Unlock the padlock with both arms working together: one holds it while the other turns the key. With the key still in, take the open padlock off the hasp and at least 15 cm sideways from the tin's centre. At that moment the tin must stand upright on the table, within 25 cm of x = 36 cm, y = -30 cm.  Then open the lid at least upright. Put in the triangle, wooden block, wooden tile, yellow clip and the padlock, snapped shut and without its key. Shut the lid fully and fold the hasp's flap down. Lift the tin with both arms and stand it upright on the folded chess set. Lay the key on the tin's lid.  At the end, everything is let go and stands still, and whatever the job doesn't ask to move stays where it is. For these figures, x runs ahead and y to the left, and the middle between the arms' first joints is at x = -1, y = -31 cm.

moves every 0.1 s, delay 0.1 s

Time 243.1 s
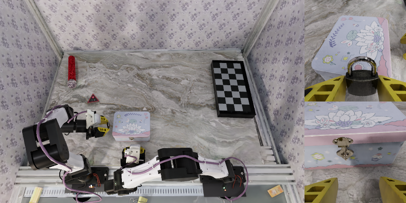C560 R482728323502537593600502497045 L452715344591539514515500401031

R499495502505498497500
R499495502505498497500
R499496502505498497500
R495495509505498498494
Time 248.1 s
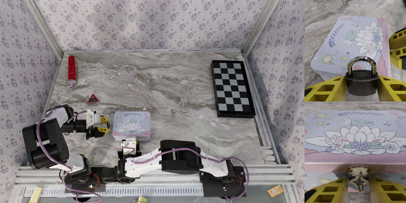C560 R478727333498534594600500502022 L452715344591539514515499401031

R500506494477499497500
R500505493477499497500
R500505492477499497500
R501504491477499497500
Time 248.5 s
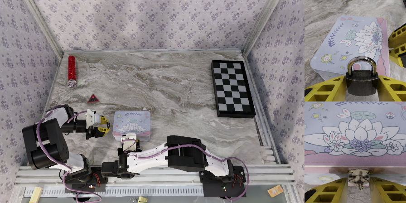C560 R478727333498550587600500502023 L452715344591539514515499401031

R501503491476498497500
R501500490476498496500
R502498490476498496500
R502492489476498495500
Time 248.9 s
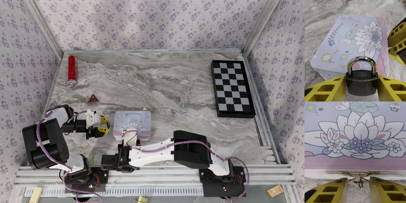C560 R478727333498565576600501502023 L452715344591539514515499401031

R503487490477498495500
R504480491477498495500
R506475492478497495500
R507471494479497495500
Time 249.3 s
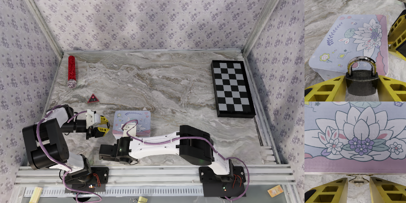C560 R478725333499576565600501501023 L452715344591539514515499401031

R508469495480496494500
R508471497480496494500
R508473498481496494500
R507473501483497494500
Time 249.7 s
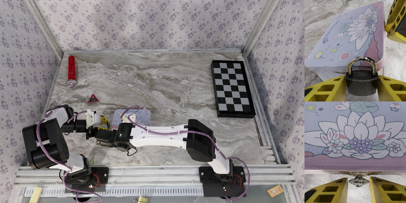C560 R478716336499586552600501501023 L452715344591539514515499401031

R506474504485497495500
R504481504488497495500
R502492503490497495500
R500502499491497495500
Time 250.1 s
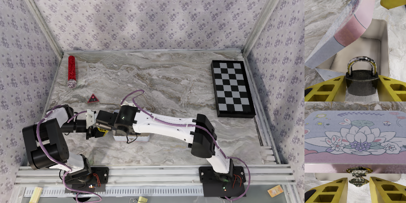C560 R478704341497590544600504500023 L452715344591539514515499401031

R498507498493498495500
R497508497494498496500
R495508497496498497500
R496509496496498498500
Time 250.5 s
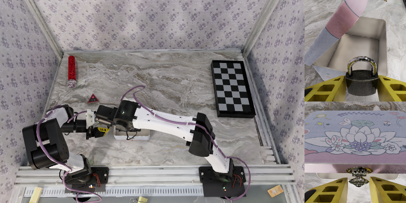C560 R478701342497591541600503500023 L452715344591539514515499401031

R496509496496498498500
R496509496496498498500
R496509496496498498500
R496509496496498498500
R496509496496498498500
R496509496496499498500
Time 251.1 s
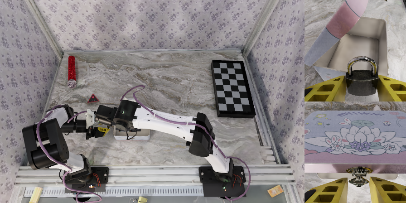C560 R478701342497591540600503501023 L452715344591539514515499401031

R497508497497499498500
R498505498
R499502498
R499502498
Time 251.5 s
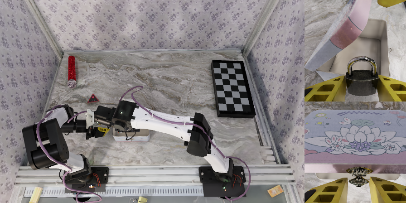C560 R477703342498592539600502502023 L452715344591539514515499401031

R500502498
R500502498
R500502498
R500502498
R500502498
R500502498
R500502498
R500502498
R500502499
R500502499
R500502499
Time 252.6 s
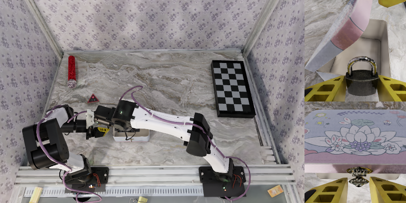C560 R477703342498592538600502502023 L452715344591539514515499401031

R500502499
R501502499
R501502499
R501502499500500499525 L507501500500495500490
R501502499500500499525 L514503499500491500490
R501502499500500499514 L518504497500488499490
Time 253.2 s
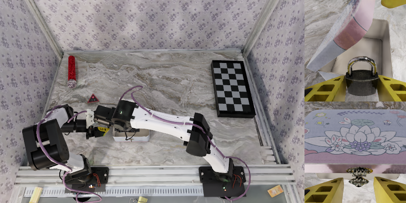C560 R477703342498592538600502502039 L453715344591539516517500401031

R501502499 L519505498499487498490
R501503497506498500500 L514507505498488498490
R500503495512495500500 L510508508498489498490
R500503495518493501500 L505510509497491499490
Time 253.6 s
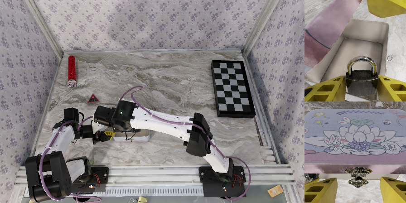C560 R478705341500592538600499502046 L459717341589539523525500403031

R495490495523490506500 L502512507498492501490
R491479500526491511500 L500514506498494503490
R489475506528492513500 L498517503498495505490
R489478511528495513500 L496519501497495507490
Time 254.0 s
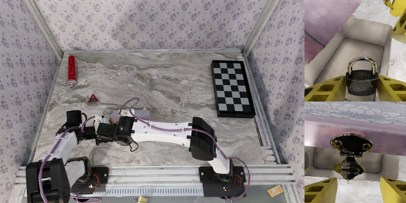C560 R480710337500586551599493512046 L460719341589539526530495405031

R490483513529496511500 L495522499496495508490
R490485515529498512500 L495521498496495508490
R490483515530499513500 L494523497495495508490
R490480516530499514500 L494524496494495508490
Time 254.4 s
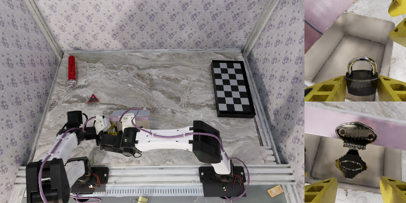C560 R480712338496573568598491516046 L460721342588540526531494405031

R490477516530499515500 L493525495493495509490
R490475517530500515500 L493525495493495509490
R490473518530500515500 L493525495494495509490
R491470519530500515500 L493524496494495509490
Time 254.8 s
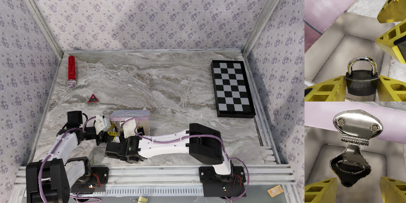C560 R479715342492555583598490517046 L460721342588540526531494405031

R492469520529500515500 L493524496494495509490
R493462522527501515500 L493524496494495509490
R493454525526501516500 L493524496494495509490
R494447530523502515500 L493524496494495509490
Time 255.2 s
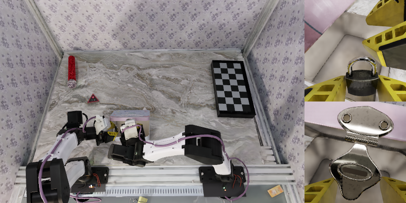C560 R478716345487538591598489519046 L460721342588540526531494405031

R498443534519503515500 L494523496494495508490
R499442537513503514500 L493523495493495508490
R500445537509503513500 L493523495493495508490
R501455537503502511500 L493523495492495508490
